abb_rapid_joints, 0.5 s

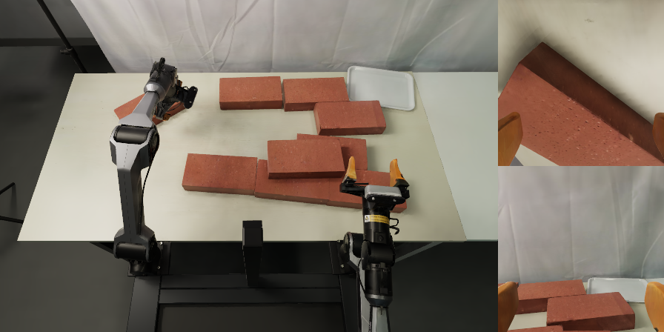R joints -7 0 -1 -2 3 4, 180 -316 257, 99 -11 9, -11 -99 -3, 100. L joints -8 132 -112 13 63 93, 514 283 88, 25 21 -94, -94 28 -19, 100. Camera -177 -5 952, 46 1 -89, -1 -100 -1
T_ROB_R: MoveAbsJ [-7.5,0.0,-1.2,-1.8,3.0,4.0], vmax, fine, tool0;
T_ROB_R: g_MoveTo 99.8;
T_ROB_L: MoveAbsJ [-8.4,131.9,-111.5,13.2,62.6,93.3], vmax, fine, tool0;
T_ROB_L: g_MoveTo 99.8;

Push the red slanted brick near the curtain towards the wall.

T_ROB_L: MoveAbsJ [-6.9,135.6,-118.7,14.7,65.1,93.5], vmax, fine, tool0;
